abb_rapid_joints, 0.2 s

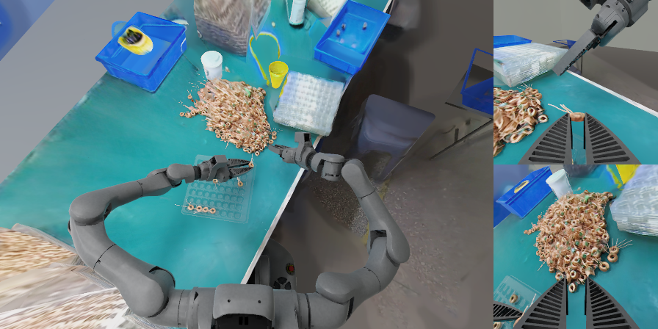R joints -9 -60 -32 -107 118 -53 -31, 625 -114 109, 56 53 -64, 32 -85 -42, 27. L joints -56 60 141 -108 -77 -15 -18, 543 -6 76, 33 -85 -41, -93 -37 0, 19. Camera 51 5 1143, 42 0 -91, 3 -100 1
T_ROB_R: MoveAbsJ [-8.6,-60.0,-32.1,-107.1,118.3,-53.2,-30.6], vmax, fine, tool0;
T_ROB_R: g_MoveTo 27.1;
T_ROB_L: MoveAbsJ [-56.4,59.7,141.5,-108.4,-76.8,-15.0,-17.8], vmax, fine, tool0;
T_ROB_L: g_MoveTo 18.5;

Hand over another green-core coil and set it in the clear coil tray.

T_ROB_R: MoveAbsJ [-5.5,-54.3,-37.2,-109.4,110.9,-49.5,-42.6], vmax, fine, tool0;
T_ROB_R: g_MoveTo 28.7;
T_ROB_L: MoveAbsJ [-60.7,63.2,144.2,-105.6,-73.9,-12.1,-27.5], vmax, fine, tool0;
T_ROB_L: g_MoveTo 6.7;
